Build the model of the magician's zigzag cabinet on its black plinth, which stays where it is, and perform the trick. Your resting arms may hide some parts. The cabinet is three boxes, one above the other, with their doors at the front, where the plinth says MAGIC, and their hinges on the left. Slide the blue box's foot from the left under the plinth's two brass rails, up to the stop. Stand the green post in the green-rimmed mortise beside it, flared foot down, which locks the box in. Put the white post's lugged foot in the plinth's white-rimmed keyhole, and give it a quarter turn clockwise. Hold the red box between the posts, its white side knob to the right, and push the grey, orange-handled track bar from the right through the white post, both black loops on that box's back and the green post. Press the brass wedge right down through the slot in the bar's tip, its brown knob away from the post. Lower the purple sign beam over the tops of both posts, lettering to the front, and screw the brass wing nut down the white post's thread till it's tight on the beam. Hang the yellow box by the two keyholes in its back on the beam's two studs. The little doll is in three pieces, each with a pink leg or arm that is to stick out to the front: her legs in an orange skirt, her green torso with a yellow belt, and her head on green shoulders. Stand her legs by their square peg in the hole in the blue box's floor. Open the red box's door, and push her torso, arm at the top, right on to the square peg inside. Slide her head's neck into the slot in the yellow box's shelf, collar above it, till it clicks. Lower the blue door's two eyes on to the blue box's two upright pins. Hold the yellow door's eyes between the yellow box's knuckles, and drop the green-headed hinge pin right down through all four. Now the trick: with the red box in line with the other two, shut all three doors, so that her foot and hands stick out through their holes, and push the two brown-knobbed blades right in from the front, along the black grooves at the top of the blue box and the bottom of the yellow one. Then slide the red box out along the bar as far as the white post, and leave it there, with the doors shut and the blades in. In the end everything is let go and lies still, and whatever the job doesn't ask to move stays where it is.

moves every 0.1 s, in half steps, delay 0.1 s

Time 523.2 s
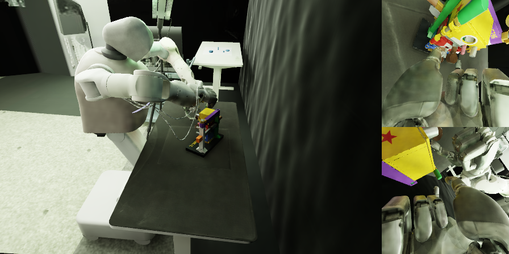C532 R521640546500576565400506493029e461577444 L510667545559549436426499432038e455588636

hold
L485474515
L471448533
L484466524
L499492507
hold
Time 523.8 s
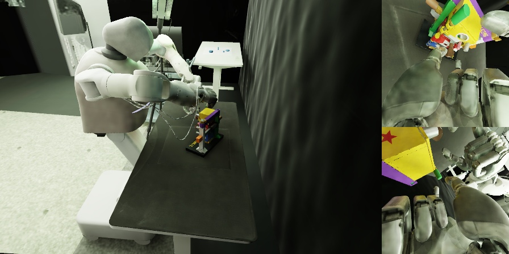C532 R521640546500576565400506493029e461577444 L506660549559549436426499432038e450585641

hold
L503500512501500497500e493500505
L514500542504496489500e478498519
L524498579508494483500e457496532
L527498611510492478500e441494541
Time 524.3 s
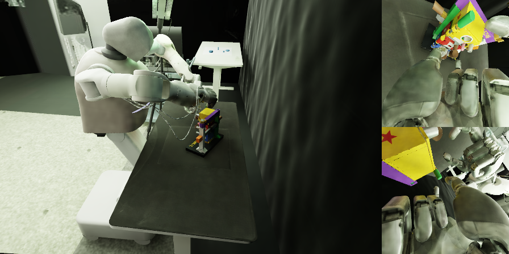C532 R521640546500576565400506493029e461577444 L509660555563547438428505431038e447585643

L524500629514490477500e430494544
L516498633516490478500e425494539
L505498622515492480500e429494533
L497500597513494485500e442496523
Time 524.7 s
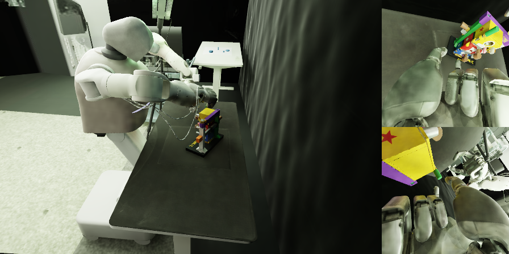C532 R521640546500576565400506493029e461577444 L513660582574542447434525429038e434583651

L496500561509496492500e464496513
L499498522e486498504
hold
hold
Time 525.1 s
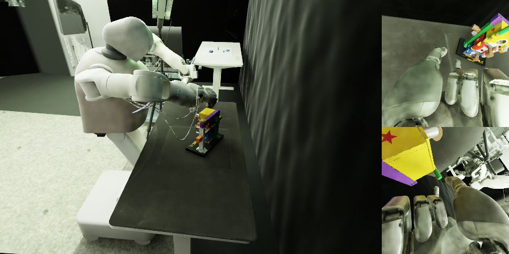C532 R521640546500576565400506493029e460578444 L513659593577540451438532429038e426583654

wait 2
R489500505507502506500e498508495
R462502519523506518500e494534481
R435500531543516534500e487566466
R421494528558526547500e474588455
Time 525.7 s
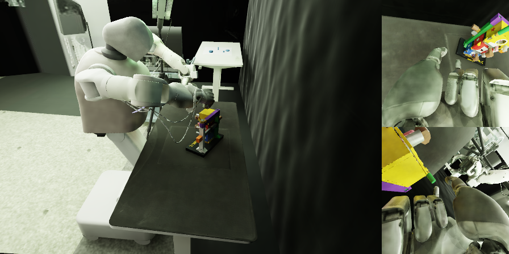C532 R515640549495567574400496497029e459583441 L513659593577540451438532429038e426583654

R420486511561532554500e460596448
R428480490558536558500e446594445
R441484471549538557500e436582449
R454490464538534551500e438564457
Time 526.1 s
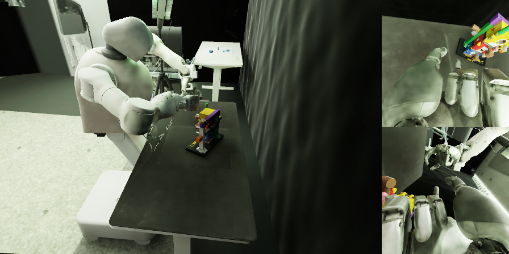C532 R498636551498526596412454510029e450602431 L513659593577540451438532429038e426583654

R465496465527526541500e447546469
R479500477515516524500e465524480
R493502490506506508500e488508492
hold
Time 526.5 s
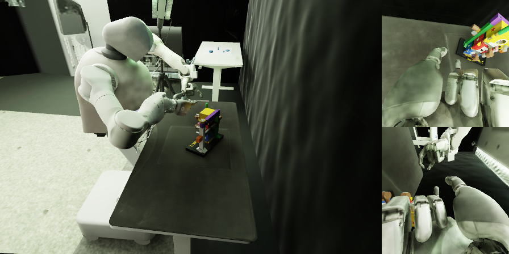C532 R492634545509510599428432514029e441611425 L513659593577540451438532429038e426583654

hold
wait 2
R501504497502502504500e497502499
R508512488506508513500e492508497
R516526476512516523500e482516493
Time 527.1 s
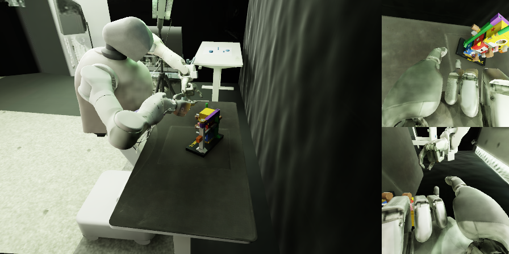C532 R492635545510509599431429514029e440612425 L513659593577540451438532429038e426583654

R522540464518522531500e474522492
R525552452519528538500e467526490
R525562443518534542500e462526488
R522572436520538546500e460526489
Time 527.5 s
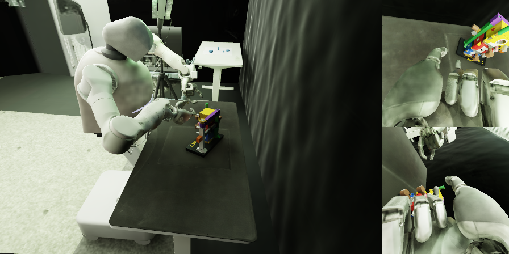C532 R497644536528500596454412514029e434616423 L513659593577540451438532429038e426583654

R515580430520538546500e458522488
R507582427517538543500e458518488
R503578431512534538500e463514490
R498568440508530534500e468510492
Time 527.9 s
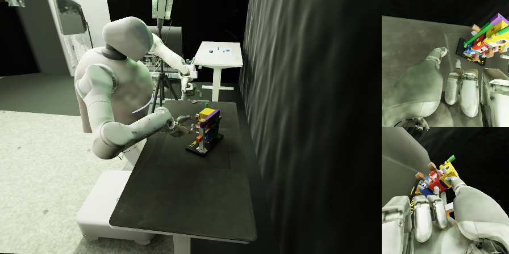C532 R501661521554501584489401508029e426621420 L513659593577540451438532429038e426583654

R494552452504522524500e475506493
R494532472502512514500e485504496
R498512490502506504500e495502498
hold
